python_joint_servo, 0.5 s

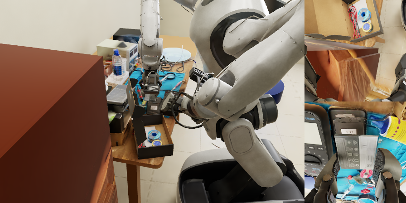R joints -146 77 132 -116 14 5 45, 288 -76 83, 0 0 -100, 99 -14 0, 53. L joints 51 43 -22 -128 82 -16 52, 213 323 261, 28 -71 -64, -86 11 -50, 120. Camera 349 1063 786, -5 -84 -54, -100 6 0
right.servo_j([-2.541, 1.345, 2.298, -2.019, 0.245, 0.092, 0.783])
right.gripper.move(0.053)
left.servo_j([0.889, 0.751, -0.386, -2.239, 1.434, -0.273, 0.901])
left.gripper.move(0.120)

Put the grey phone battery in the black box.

right.servo_j([-2.600, 1.520, 2.386, -1.874, 0.239, 0.001, 0.832])
right.gripper.move(0.034)
left.gripper.move(0.121)
